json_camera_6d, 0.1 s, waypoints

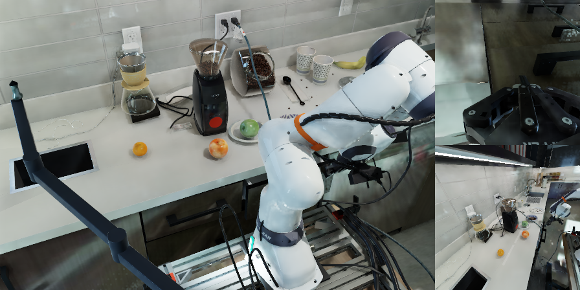R 413 110 1526, -33 47 82, -90 13 -43, 0. Camera 966, 0 -77 -64
{"arm": {"position": [0.413, 0.110, 1.526], "rotation": [0.303, 0.876, -0.376, -0.896, 0.126, -0.426], "gripper": 0.000}}

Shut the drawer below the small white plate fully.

{"arm": {"position": [0.394, 0.090, 1.557], "rotation": [0.304, 0.890, -0.339, -0.888, 0.136, -0.439], "gripper": 0.000}}
